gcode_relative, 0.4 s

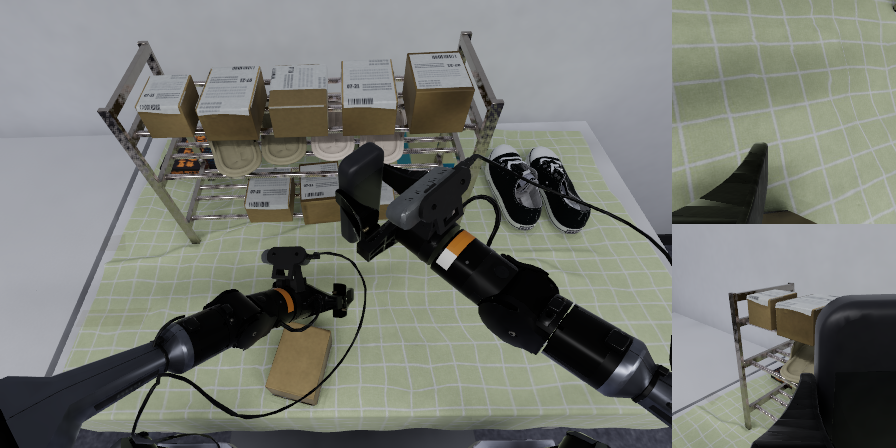R 300 -16 406, 73 69 0, 69 -73 -1, 62. L 278 50 127, 49 -46 -74, -24 -89 40, 99. Camera -5 7 749, 58 3 -82, 0 -100 -3

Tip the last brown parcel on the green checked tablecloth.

T1 G91 G1 X0.0 Y0.0 Z0.0 A0.0 B0.0 C0.0 S21.0
T2 G91 G1 X-45.1 Y21.8 Z3.9 A7.7 B6.5 C0.3 S99.8
